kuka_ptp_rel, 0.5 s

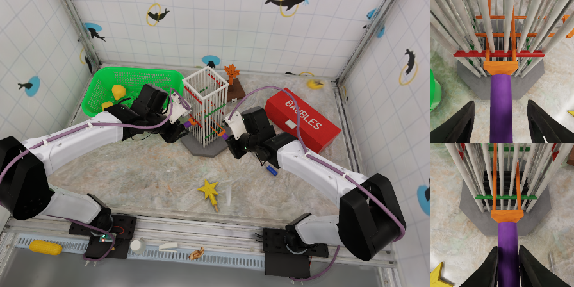R joints 36 76 47 -18 -7 -7, 286 -79 134, 48 48 -73, 71 -71 1, 18. L joints -32 80 56 -26 9 12, 306 86 155, 45 -47 -76, -72 -69 0, 46. Camera -156 -47 829, 52 2 -85, 8 -100 2

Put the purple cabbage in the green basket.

R: PTP_REL {A1 0.41, A2 3.08, A3 -0.41, A4 0.77, A5 0.72, A6 0.73}
R: GRIP(0.0)
L: GRIP(45.4)
